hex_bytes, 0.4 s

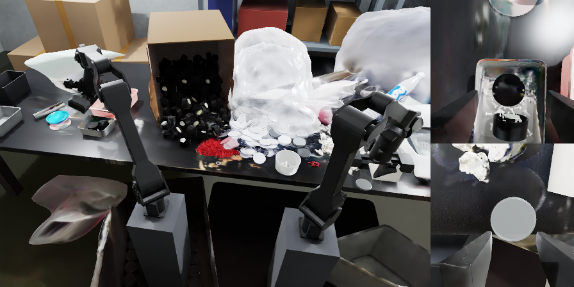R 489 659 611, 3 99 10, 99 -1 -16, 35. L -493 601 910, -42 90 9, 18 -1 98, 53. Camera 714, 0 65 76, 100 0 0

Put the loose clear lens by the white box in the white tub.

82380C8877ED7FF8D64918008008008008008005CC
